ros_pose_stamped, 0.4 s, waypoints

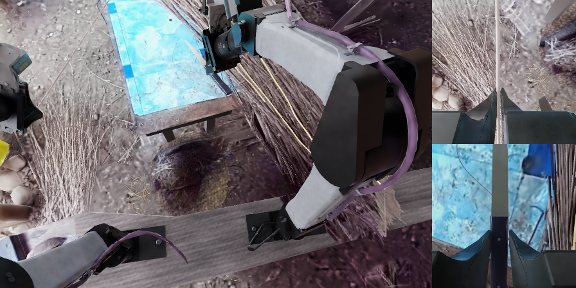R 439 -56 54, 46 40 -79, 41 -89 -21, 21. L 317 359 94, 62 -14 -77, -40 -90 -16, 3. Camera 63 6 532, 30 -10 -95, -12 -99 6
right_pose: {position: {x: 0.4386, y: -0.0561, z: 0.0535}, orientation: {x: -0.931, y: -0.173, z: -0.278, w: 0.163}}
right_gripper: {position: 0.0207}
left_pose: {position: {x: 0.3165, y: 0.3587, z: 0.0938}, orientation: {x: -0.914, y: 0.220, z: -0.340, w: 0.004}}
left_gripper: {position: 0.0030}

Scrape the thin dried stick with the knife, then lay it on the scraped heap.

right_pose: {position: {x: 0.4334, y: -0.0394, z: 0.1530}, orientation: {x: -0.912, y: -0.075, z: -0.269, w: 0.300}}
right_gripper: {position: 0.0000}
left_pose: {position: {x: 0.3165, y: 0.3587, z: 0.0938}, orientation: {x: -0.914, y: 0.220, z: -0.340, w: 0.003}}
left_gripper: {position: 0.0000}
